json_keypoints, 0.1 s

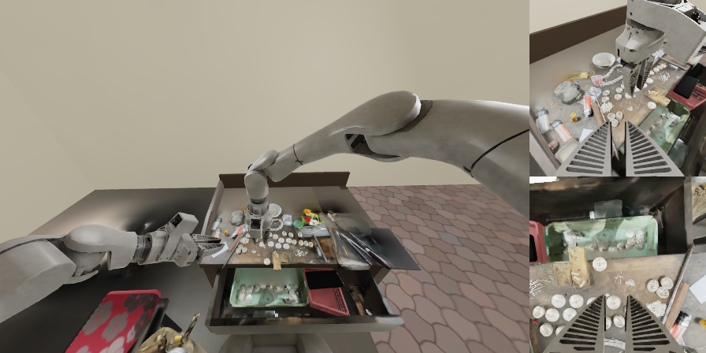R 452 58 66, 0 0 -100, 9 100 0, 31. L 383 203 155, 49 -51 -71, -73 -69 0, 19. Base. Camera 49 31 662, 84 0 -55, -1 -100 -2
{"right": {"points": [452.3, 57.4, 186.2, 450.0, 32.1, 66.1, 454.5, 83.1, 66.2]}, "left": {"points": [324.3, 264.9, 239.5, 368.6, 189.9, 154.6, 397.2, 217.0, 154.7]}, "base": [0.0, 0.0, 0.000]}

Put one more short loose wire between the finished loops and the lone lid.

{"done": true}
